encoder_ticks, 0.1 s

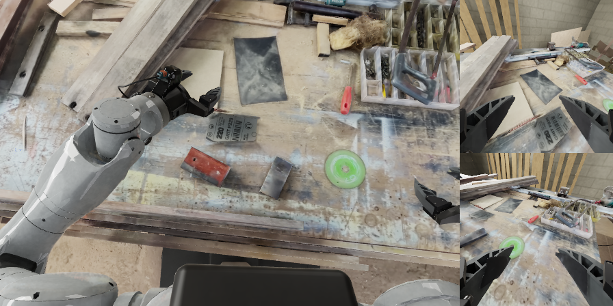R joints -130 -74 151 -121 9 28 72, 257 -417 168, 76 30 -58, 37 -93 2, 79. L joints 83 -41 -67 -123 -61 42 12, 460 101 189, 70 -49 -52, -52 -85 11, 79. Camera 101 22 824, 29 1 -96, 4 -100 0
569,1204,3770,670,2155,2364,2862,79,2989,1578,1281,644,1359,2524,2188,79

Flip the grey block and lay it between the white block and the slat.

569,1204,3770,670,2155,2364,2862,79,2931,1611,1379,639,1311,2549,2281,79
